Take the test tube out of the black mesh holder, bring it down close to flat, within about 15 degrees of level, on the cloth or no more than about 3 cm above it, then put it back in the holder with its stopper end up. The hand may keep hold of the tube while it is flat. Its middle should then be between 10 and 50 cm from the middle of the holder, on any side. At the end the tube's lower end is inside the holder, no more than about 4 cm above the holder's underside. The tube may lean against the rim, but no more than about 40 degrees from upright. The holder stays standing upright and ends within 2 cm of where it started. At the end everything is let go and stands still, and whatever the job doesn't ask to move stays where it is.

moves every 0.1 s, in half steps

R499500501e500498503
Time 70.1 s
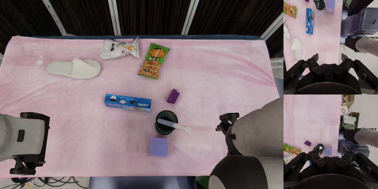C569 R556639264499600498502498400085e560554146 L433637265502600503503503400085e435555144

R497504508497506497500e500492514
R494508517494512494500e498484533
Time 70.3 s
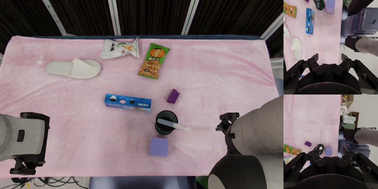C569 R556639264500600497499497400085e560554148 L433637265502600503503503400085e435555144

R490514527493518490500e498476552
R486518534493522487500e498474564
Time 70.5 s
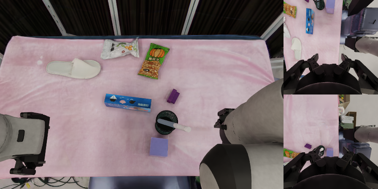C569 R554641267504600494491495401085e560551153 L433637265502600503503503400085e435555144

R481524538493524487500e497476574
R476530544493526484500e494476585
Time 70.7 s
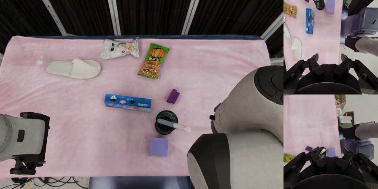C569 R552644271508599491481493402085e560549161 L433637265502600503503503400085e435555144

R474534548493528484500e491478593
R466540548494528483500e490484598
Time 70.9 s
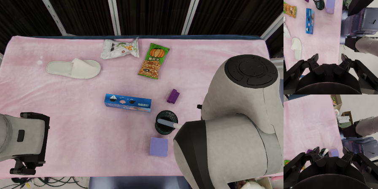C569 R549648275512598488470492405085e559547170 L433637265502600503503503400085e435555144

R464544547494528483500e487490598
R462550544496528482500e484496598
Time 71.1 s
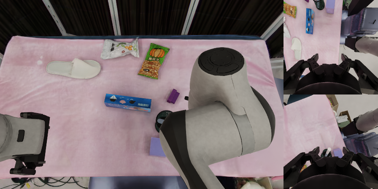C569 R545653280517597484460492409085e557546180 L433637265502600503503503400085e435555144

R459552541497526483500e483502593
R457550537499524484500e484506586
